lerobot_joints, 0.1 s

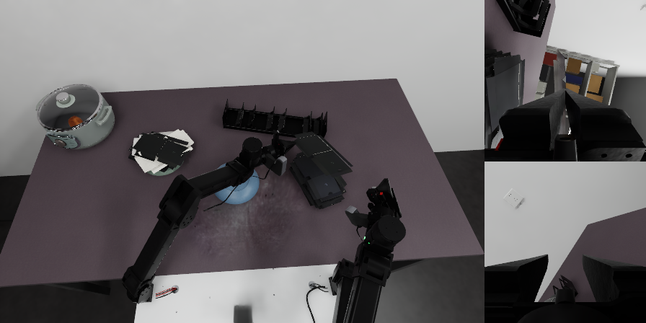R joints -30 16 24 -9 1 -129, 225 -432 274, 88 -47 -6, -34 -55 -76, 44. L joints -45 140 105 31 20 81, 458 -201 168, 42 -90 -8, 23 2 97, 0. Camera -97 -3 986, 51 -1 -86, -3 -100 -1
{"right_j1.pos": -29.7, "right_j2.pos": 16.0, "right_j3.pos": 24.1, "right_j4.pos": -8.7, "right_j5.pos": 1.4, "right_j6.pos": -128.5, "right_grip.pos": 41, "left_j1.pos": -44.9, "left_j2.pos": 139.6, "left_j3.pos": 105.0, "left_j4.pos": 30.9, "left_j5.pos": 20.5, "left_j6.pos": 81.3, "left_grip.pos": 0}

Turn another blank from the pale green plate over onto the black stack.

{"right_j1.pos": -29.7, "right_j2.pos": 16.0, "right_j3.pos": 24.1, "right_j4.pos": -8.7, "right_j5.pos": 1.4, "right_j6.pos": -128.5, "right_grip.pos": 41, "left_j1.pos": -46.2, "left_j2.pos": 143.0, "left_j3.pos": 115.0, "left_j4.pos": 17.8, "left_j5.pos": 21.8, "left_j6.pos": 92.6, "left_grip.pos": 0}
